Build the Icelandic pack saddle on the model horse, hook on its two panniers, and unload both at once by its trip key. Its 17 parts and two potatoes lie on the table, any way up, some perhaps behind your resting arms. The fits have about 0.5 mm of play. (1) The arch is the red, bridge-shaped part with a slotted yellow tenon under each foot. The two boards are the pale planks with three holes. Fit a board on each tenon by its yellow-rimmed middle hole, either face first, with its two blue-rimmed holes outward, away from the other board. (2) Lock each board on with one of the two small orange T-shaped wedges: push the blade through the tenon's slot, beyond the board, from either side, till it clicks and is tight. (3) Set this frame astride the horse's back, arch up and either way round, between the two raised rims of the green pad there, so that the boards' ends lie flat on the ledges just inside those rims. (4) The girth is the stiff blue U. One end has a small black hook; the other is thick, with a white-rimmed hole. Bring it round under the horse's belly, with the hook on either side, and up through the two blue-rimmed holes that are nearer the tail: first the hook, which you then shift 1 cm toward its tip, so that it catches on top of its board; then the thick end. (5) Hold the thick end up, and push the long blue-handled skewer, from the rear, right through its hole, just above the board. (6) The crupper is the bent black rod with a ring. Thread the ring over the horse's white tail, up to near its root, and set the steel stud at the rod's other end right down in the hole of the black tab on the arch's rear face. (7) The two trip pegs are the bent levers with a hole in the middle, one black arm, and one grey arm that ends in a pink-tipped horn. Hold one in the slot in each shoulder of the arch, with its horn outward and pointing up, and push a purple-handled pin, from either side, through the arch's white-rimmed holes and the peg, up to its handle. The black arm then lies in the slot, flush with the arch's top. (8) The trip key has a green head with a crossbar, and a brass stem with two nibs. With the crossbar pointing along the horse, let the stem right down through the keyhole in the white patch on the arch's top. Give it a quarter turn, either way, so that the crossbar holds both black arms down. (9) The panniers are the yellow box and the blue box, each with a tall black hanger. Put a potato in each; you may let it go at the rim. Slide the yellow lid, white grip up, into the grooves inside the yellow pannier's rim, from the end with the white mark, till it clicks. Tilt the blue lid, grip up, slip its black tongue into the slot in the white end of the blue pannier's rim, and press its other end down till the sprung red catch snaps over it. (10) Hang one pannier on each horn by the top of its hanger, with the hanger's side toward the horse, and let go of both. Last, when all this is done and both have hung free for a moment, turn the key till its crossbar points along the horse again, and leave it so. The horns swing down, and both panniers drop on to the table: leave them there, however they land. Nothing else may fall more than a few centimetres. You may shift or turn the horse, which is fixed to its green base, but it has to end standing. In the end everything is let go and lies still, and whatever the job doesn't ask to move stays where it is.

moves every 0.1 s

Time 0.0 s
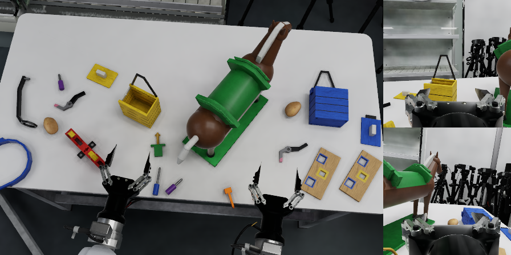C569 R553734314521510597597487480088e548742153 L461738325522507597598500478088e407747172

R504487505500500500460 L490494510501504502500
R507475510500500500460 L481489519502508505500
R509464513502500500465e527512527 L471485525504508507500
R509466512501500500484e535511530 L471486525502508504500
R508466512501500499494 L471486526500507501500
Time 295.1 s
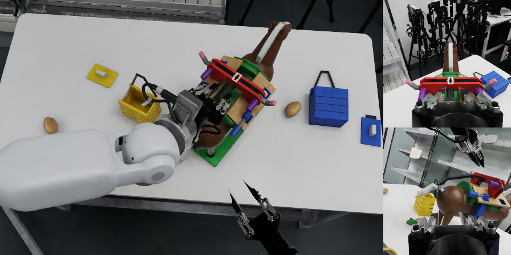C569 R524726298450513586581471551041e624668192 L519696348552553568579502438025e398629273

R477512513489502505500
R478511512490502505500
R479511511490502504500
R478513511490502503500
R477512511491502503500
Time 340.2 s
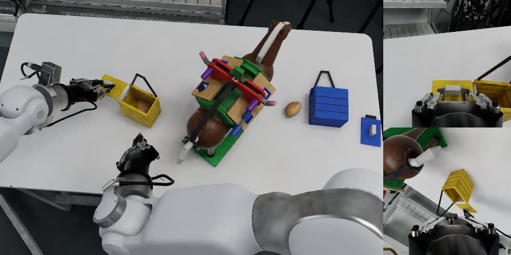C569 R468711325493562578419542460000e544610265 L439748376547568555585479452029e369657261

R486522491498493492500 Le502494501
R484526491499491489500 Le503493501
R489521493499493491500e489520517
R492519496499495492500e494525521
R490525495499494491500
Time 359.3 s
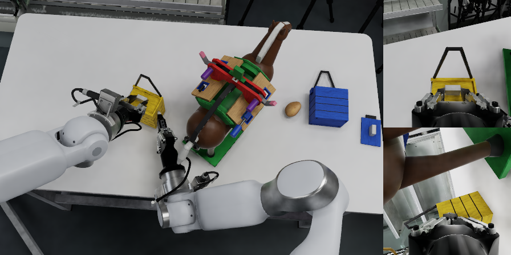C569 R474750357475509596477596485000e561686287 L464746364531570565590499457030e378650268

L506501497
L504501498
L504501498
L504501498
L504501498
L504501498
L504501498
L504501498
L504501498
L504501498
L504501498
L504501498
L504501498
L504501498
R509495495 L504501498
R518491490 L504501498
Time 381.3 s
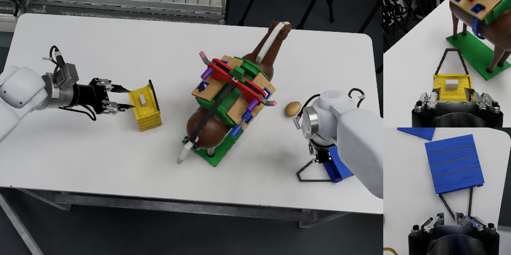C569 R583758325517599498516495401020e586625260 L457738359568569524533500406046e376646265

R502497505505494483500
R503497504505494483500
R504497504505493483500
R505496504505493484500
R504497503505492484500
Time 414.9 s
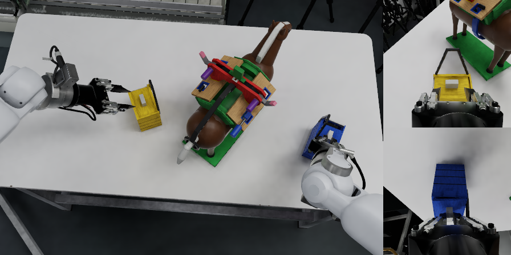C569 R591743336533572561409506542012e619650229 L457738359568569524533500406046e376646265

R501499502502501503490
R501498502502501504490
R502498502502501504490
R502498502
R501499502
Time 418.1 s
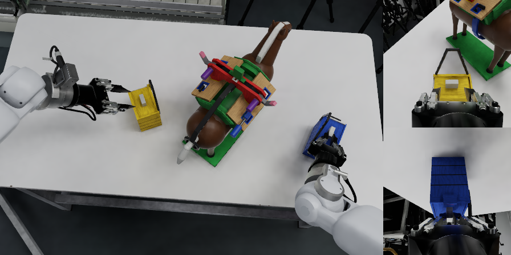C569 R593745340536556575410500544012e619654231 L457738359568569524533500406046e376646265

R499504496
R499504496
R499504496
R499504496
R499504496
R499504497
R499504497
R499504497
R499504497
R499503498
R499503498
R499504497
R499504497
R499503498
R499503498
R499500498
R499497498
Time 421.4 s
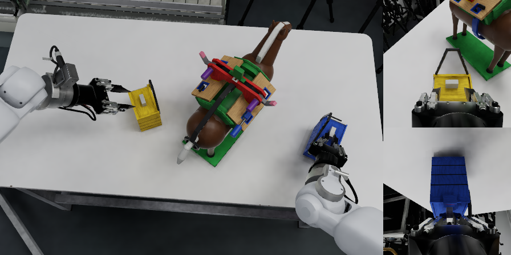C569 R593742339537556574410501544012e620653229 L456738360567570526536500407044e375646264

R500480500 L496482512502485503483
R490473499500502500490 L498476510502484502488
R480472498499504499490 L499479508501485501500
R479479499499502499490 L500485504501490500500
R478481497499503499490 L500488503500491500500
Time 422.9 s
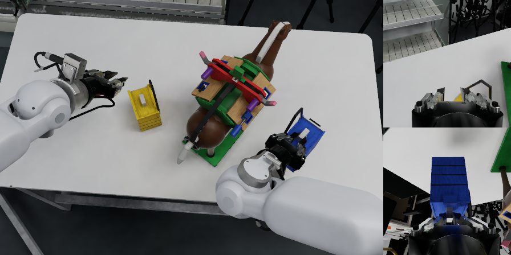C569 R564714327557558558425508565012e591622253 L452722369534571561589496456030e375634258

R487508515505491504490e496493497 L503506492498485496500
R487509518503495503490e485489504 L507511487498485495500
R486505512 L508517483497484495500
R495508513500494500490 L511522479498485496500
R510515509500488500490 L513523477499486497500
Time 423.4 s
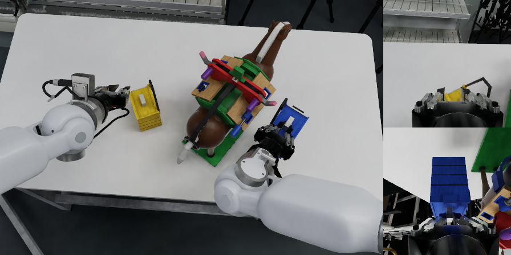C569 R559718335547557568417503555012e588621254 L454729363520571568598487485030e377635261

R521522501498487500490e528507479 L514524476500488498500
R518523501498487500490e528509478 L515521479501489499500
R512513500499493499490 L515519481501490500500
R506507497 L516516483502491501500
L516513485504490503500
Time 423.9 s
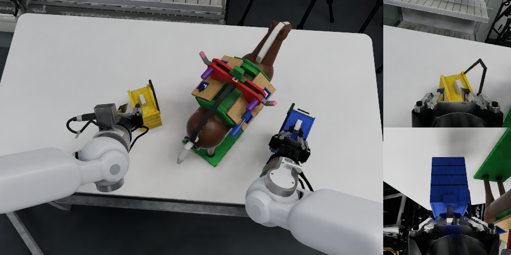C569 R564724336538558572410504544012e597624247 L459737355504567574599487506030e386637269

Re507508499 L516510487504490504500
Re508509499 L513507491502495503500e518509518
R500503498 L510503495502495503500e517510516
L508501496503492504500
L512499498503494504500
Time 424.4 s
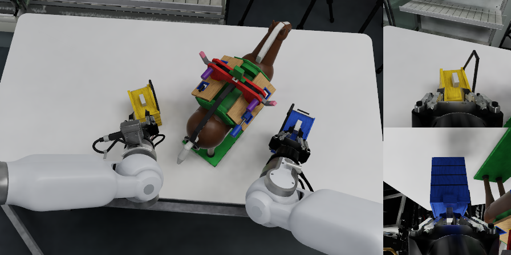C569 R564724336537558572410504543012e599626247 L464739351489562577598493519030e400640279

L509499499502496503500
L505498500503494503500e521505512
Re506507499 L505497501503491504500e528505514
Re506507499 L508497501503491505500
L507496502502493504500
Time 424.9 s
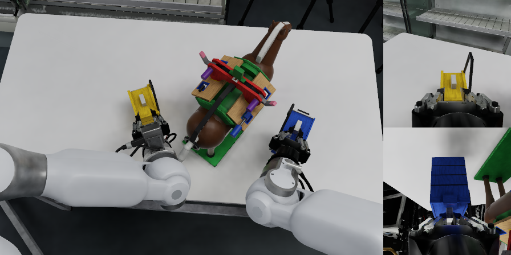C569 R564724335537558572410504543012e600627247 L467737351474557578595499532030e413640285

L504499501501497501500
hold
hold
hold
hold
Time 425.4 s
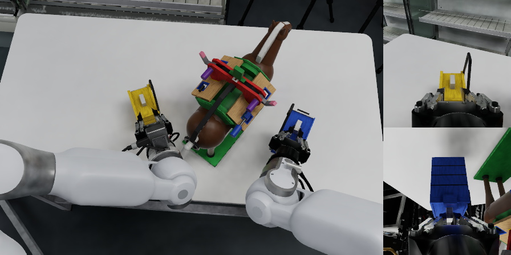C569 R564724336537558572410504543012e600627247 L468737351473557578594499534030e416640286

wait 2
L497506508
L494513516
L493510512
L494508510
L496508512
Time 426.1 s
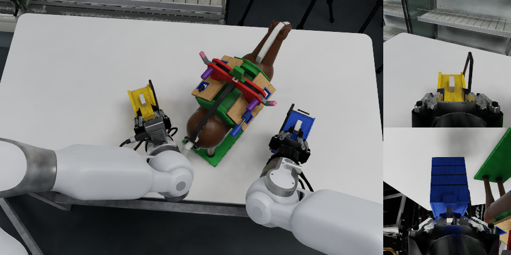C569 R564724336537558572410504543012e600628247 L466741356473557578594499533030e415644287

L494510513
L496506508
L497505506
L497504506
L496505506e495509501
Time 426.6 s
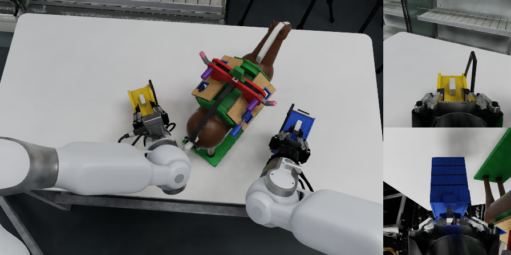C569 R564724336537558572410504543012e600628247 L465744360473556578594499533030e415646288

L497504506e495509501
L498504504
L498503505
L498503506
L498502504
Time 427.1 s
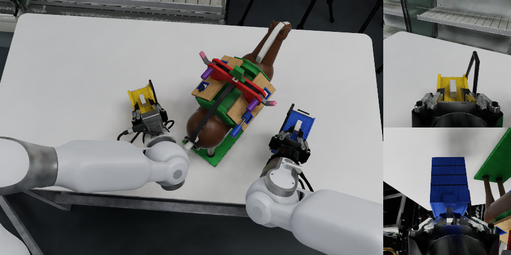C569 R564724336537558572410504543012e600628247 L464746363473557578594499534030e413649288

L499501502499500500470
L500500501499500500470
L500500500500500500481
L500500500500500500489
L500500500500500500489
L500500500500500500489
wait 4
L500489500
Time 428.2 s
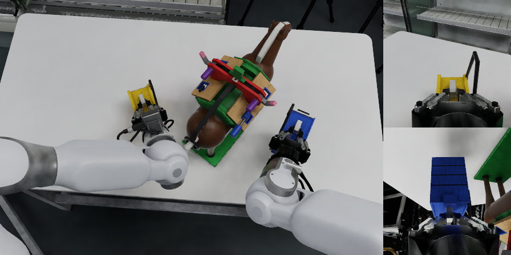C569 R564724336537558572410504543012e600628247 L463746363473557577594499533012e413649288

L500478500
L501469501
L502468502
L507472514503506499490
L513476526505512499490
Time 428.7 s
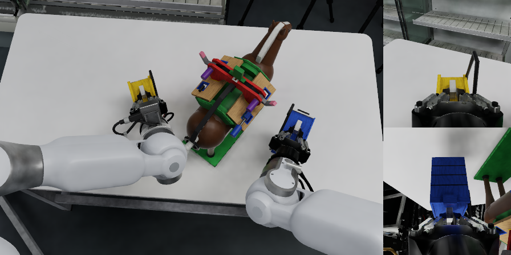C569 R564724336537558572410504543012e600628247 L466735366478556580596498527012e409643285

L508482522505510499490
L508483523504511499490
L513482528504515500490
L507485521504510500490
L507485520503511500490
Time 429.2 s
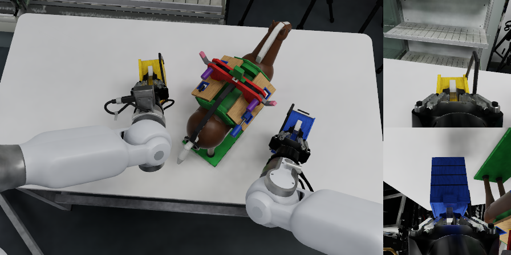C569 R564724336537558572410504543012e600628247 L472728376498552585600496505012e403642282

L514485523503517501490
L511480526504518502490
L510483524502517503490
L510484521501517503490
L509483519502517503490
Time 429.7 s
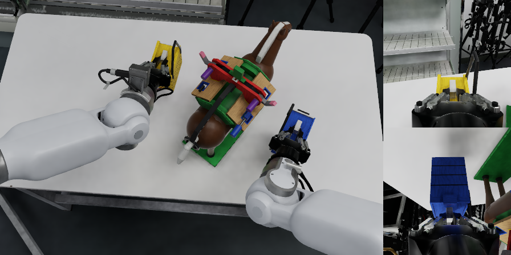C569 R564724336537558572410504543012e600628247 L481723385525551582596501471012e398640279

L507484515501516503490
L508486513500516503490
L509486510499516503490
L508487507498515503490
L510488502498512502490
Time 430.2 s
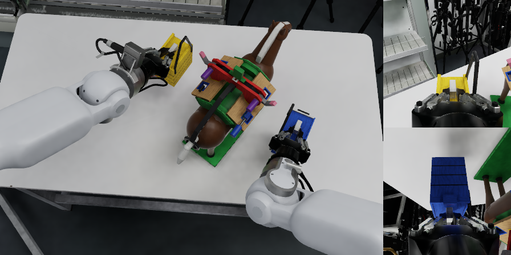C569 R564724336537558572410504543012e600628247 L486719387545556569582504443012e396637277

L511490499498509501490
L511493498498507500490
L508494499
L507495499
L509496496
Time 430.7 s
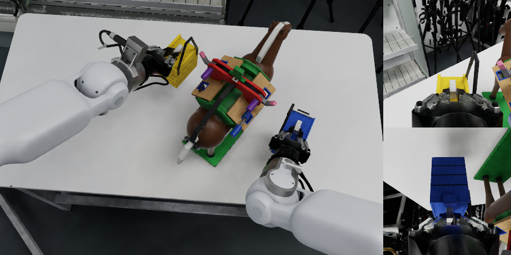C569 R564724336537558572410504543012e600628247 L490719386550558564578503437012e397636277

L510496495
L509495496
L509495496
L509495497
L506495499
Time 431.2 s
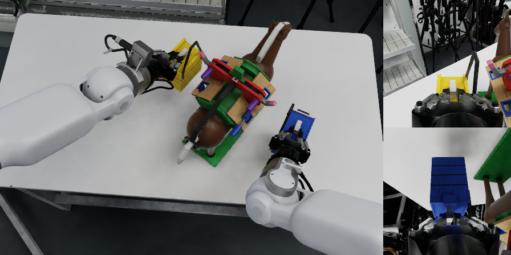C569 R564724336537558572410504543012e600628247 L493719383550559564578502437012e398636277

L504495501
L502495501
L502495501
L502495501
L502495502
L502496501
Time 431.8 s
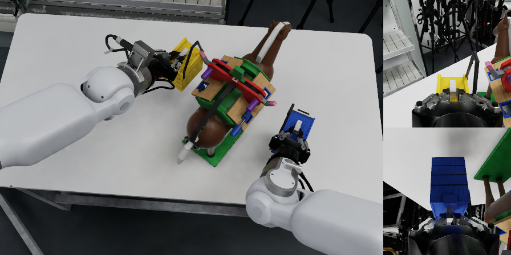C569 R564724336537558572410504543012e600627247 L493718383550558564578502437012e398636277

L501497501
L500498501
hold
hold
R497497499500502500490
R495494498500505500490
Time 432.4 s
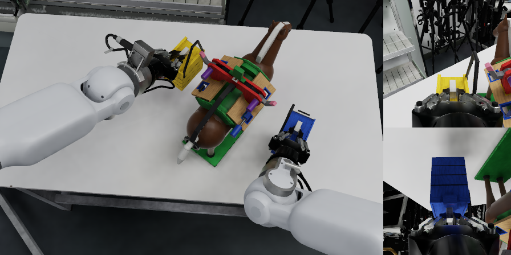C569 R564724335539558571411504546012e599627248 L494718383550558564578503437012e398636277

R492492499501505500490
R493492500501505500490
R493492499500506500490
R493492500501506500490
R492492500501505500490
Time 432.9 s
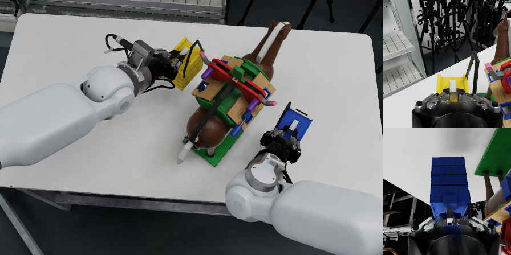C569 R560720334546557567416504555012e592624253 L494718383550558564578503437012e398636277

R493493499500505500490e479486507
R493492500500505500490e477483506
R494489501501506500490
R497493501501504500490
R498497502e494495500
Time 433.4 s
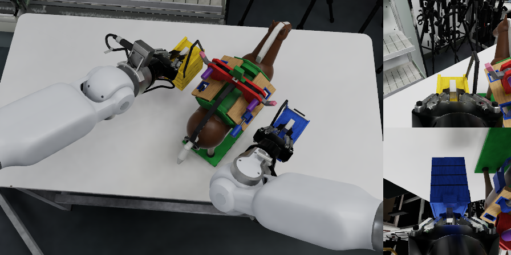C569 R557717333551558564421504561012e585619256 L494718383550558564578503437012e398636277

hold
hold
hold
hold
R495500504 L506501496
R490502508 L511502492501500500490
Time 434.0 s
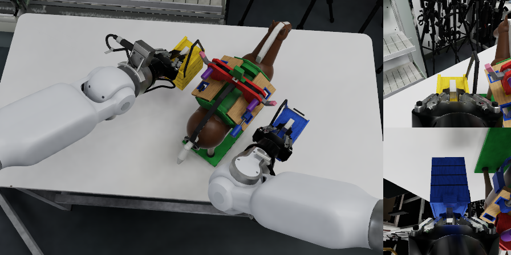C569 R556717334552557564421504561012e582618257 L494718383550557565578503437012e399636277

R487503510 L515503488
R488503510e479493508 L515505487
R490505508e478491507 L511507491
R494506507 L509509493
R497509504 L506512494
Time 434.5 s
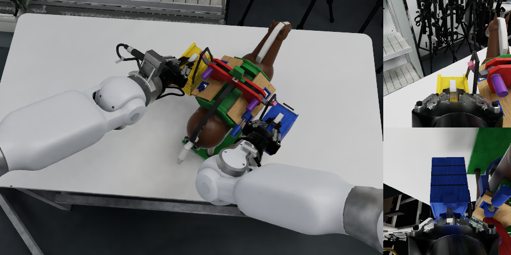C569 R551720338551557564421503561012e574617262 L500720379550557565578503437012e400636278

R497510503 L505513494
R498507503 L503510495
R498506502e489497503 L502510496
R498507502e488496503 L502510497
R500503502 L501509497
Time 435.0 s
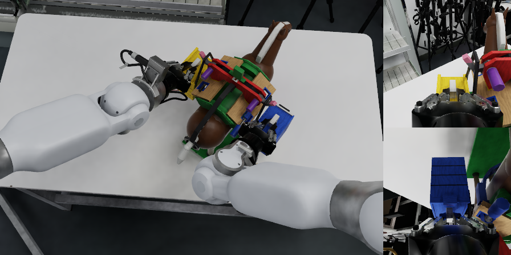C569 R550723339551557564421503561012e571617265 L501723378551557565578503437012e401637279

R500504502 L501509497
R499507501 L501509497
R499506501 L501509497
R500503501 L500506497
L500503498
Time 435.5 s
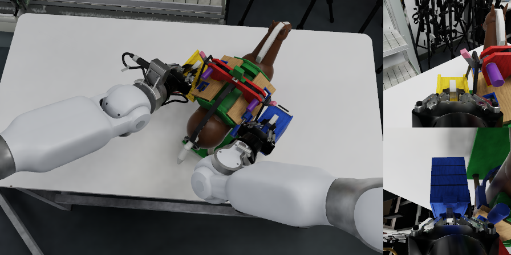C569 R550725339552557564421504561012e570618266 L502725378551557565578503437012e402638280

L499503498
L499503499
L499503499
L500502499
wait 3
R500500500500500500514 L500501500501500500514
R500500500500500500514 L500501500501500500514
R500500500500500500512 L500501499500500500512
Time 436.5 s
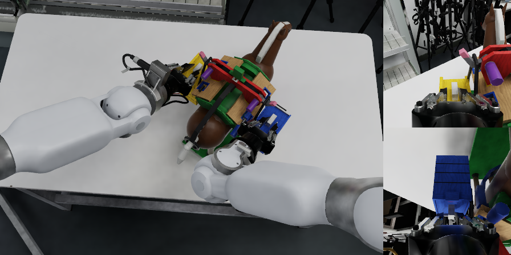C569 R550725340552557564421503561023e569618266 L502725377551556565578504437022e401638280

hold
hold
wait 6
R495494492 L494493493
R489487485 L489487485
R484483482 L487482482
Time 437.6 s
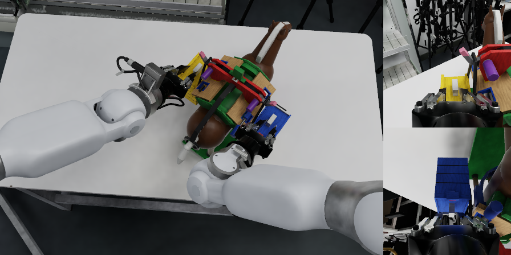C569 R547722336552557563421504561025e568616264 L499722374550556565578503437024e398636277

R485483482 L488483481
R491490489 L493490488
R497497497e495494496 L499497495
Re496496498
hold
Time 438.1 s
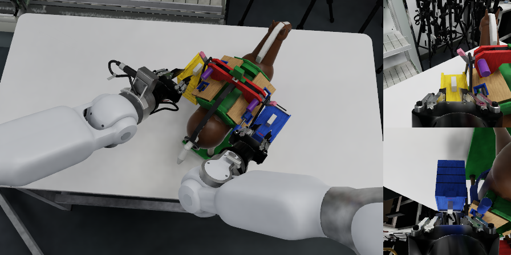C569 R544719332551557564421504561025e566612262 L496719370550556565578503437024e394634273

hold
hold
R505479495500500501516 L484487508501501498500
R510460490499500502516 L468474516502502495500
R507454494499501503511 L470479518502500497500
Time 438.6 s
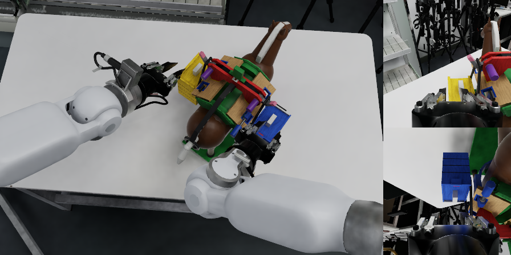C569 R546709330551559563421503561039e572608254 L490714373554554565576501435024e389634270

R503460498499501503500e507476463 L487492508
R502464501499500502500e499476466 L501499500
R498463509500500502500
R493467513499501503500
R491468515499501503500e490487486
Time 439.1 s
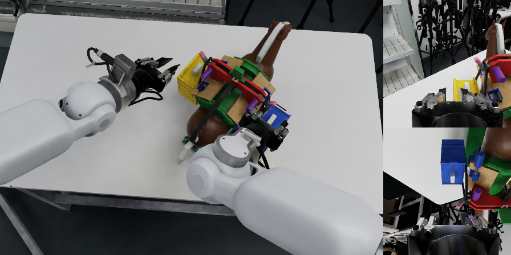C569 R545692332548564560421502561040e573601242 L488713374554554565576501436024e388634269

R485475519499501503500e479487493
R479479524499501503500
R478485523499501503500
R476491523499501503500
R473497522e472500515
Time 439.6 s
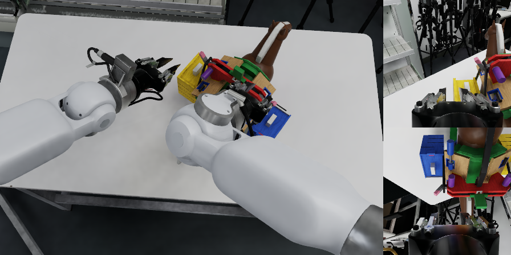C569 R535685342546567558422500562040e563599245 L488713374554554565576501435024e388634269

R474499520499501502500e472500514
R484499513
R487501510499500501500
R485503509
R485503508499500501500
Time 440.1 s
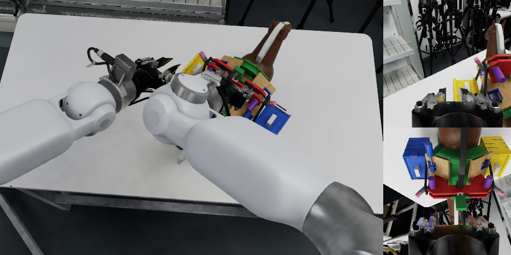C569 R526686349545569557422500562040e554599251 L488713374554554565576501435024e388634269

R489503506
R491502506
R492502504499500501500
R493502504
R493501504
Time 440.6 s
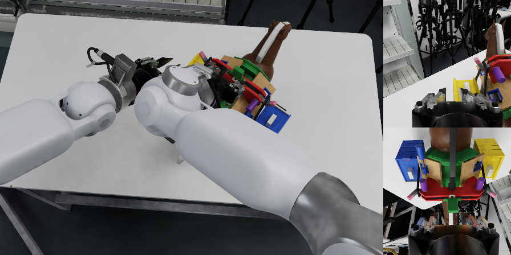C569 R522687351544570556422500562040e552601253 L488713374554554565576501435024e388634269

R492502504
R493502503
R497501501
hold
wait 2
R503506505
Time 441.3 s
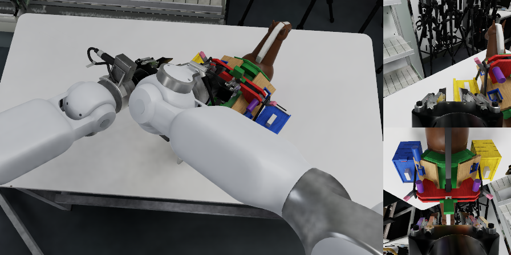C569 R521687352544570556422500562040e550601255 L488713374554554565576501435024e388634269

R506512510
R508514510
R505507506
R504505505e507506506
R504506506e508507507
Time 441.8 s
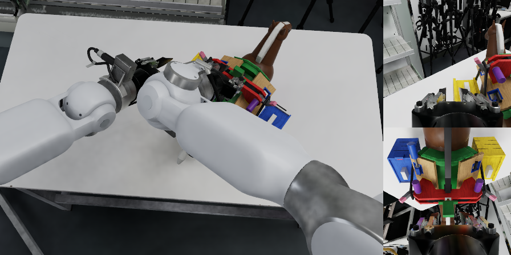C569 R523692356544570556422500562040e551604258 L488713374554554565576501435024e388634269

R504508505
R503505505
R503504505
R504505504
R504505505
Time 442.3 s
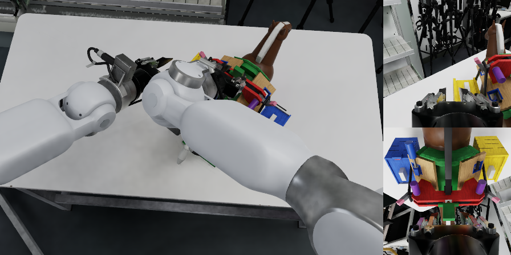C569 R524694357544570556422500562040e552606260 L488713374554554565576501435024e388634269

R503504504e507506505
R502502502501500501460e506505504
R500502500501500501460
R499500500500500500472
R500500500500500500477
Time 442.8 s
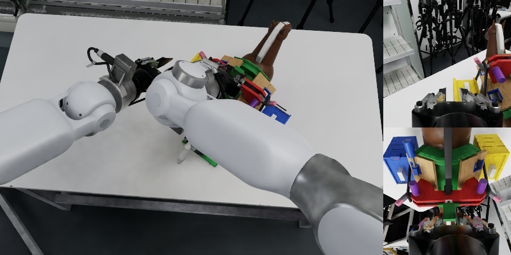C569 R525695358544570556422499562023e555607261 L488713374554554565576501435024e388634269

R500500500500500500477
R500500500500500500477
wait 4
R499500500499492500490
R499501501499484501490
R500501500499482501490
R499501499499482501490
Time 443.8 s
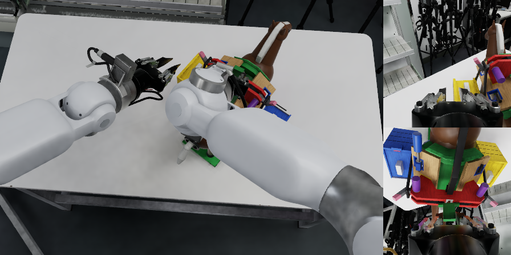C569 R525695359531571563410499544023e564607256 L488713374554554565576501435024e388634269

R499501499499481500490e535505488
R499501499500481500490e535507488
R499501498500482500490
R499501498500482500490
R500501499500482501490
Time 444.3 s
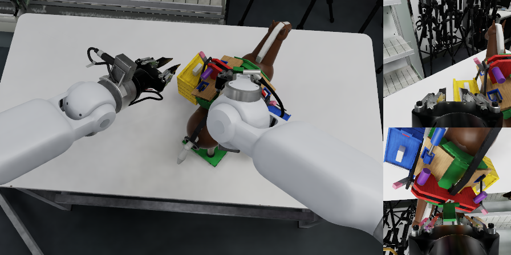C569 R525695359508571570401500511023e580610249 L488713374554554565576501435024e388634269

R500501499500482501490
R500501499500482500490
R500501499500482500490
R500501499500483500490
R500500499500483500490
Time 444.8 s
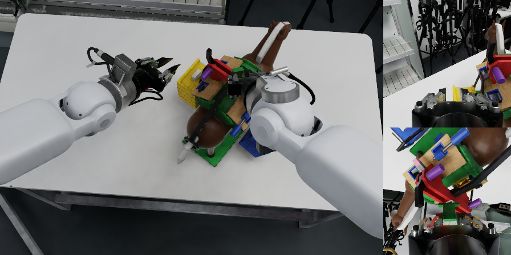C569 R524695359484571568403500477023e593615243 L488713374554554565576501435024e388634269

R501500500500483500490
R502500501500484501490
R502500501500486501490
R503500501500487500490e504502497
R502500501500487500490e499497498
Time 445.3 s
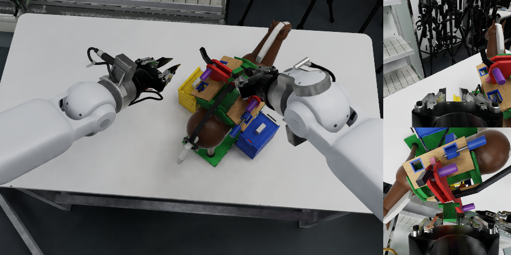C569 R523695358464571561414500449024e599620240 L488713374554554565576501435024e388634269

R502500502500488500490
R502500502500488500490
R502500502500488500490
R502500502500488500490e495497504
R502500502500487501490e492496506
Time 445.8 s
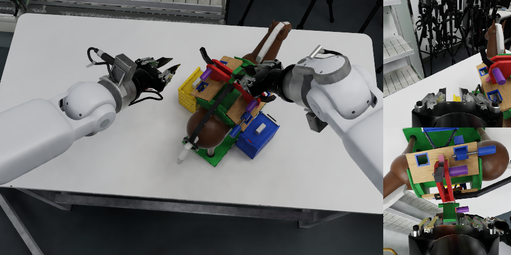C569 R523695358451571550429500430024e598621241 L488713374554554565576501435024e388634269

R502500502500487500490
R503500502500487500490
R502500502500493500490
R502500503
hold
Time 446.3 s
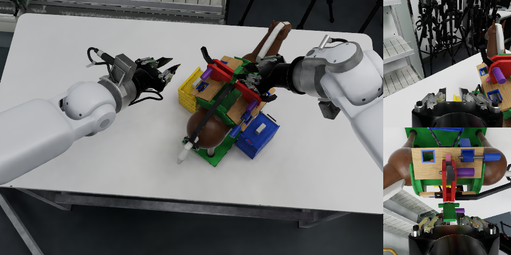C569 R524695358444571543439500421024e597621244 L488713374554554565576501435024e388634269

hold
hold
R501501501500500500516
R501500501500500500516
R501500501500500500514
hold
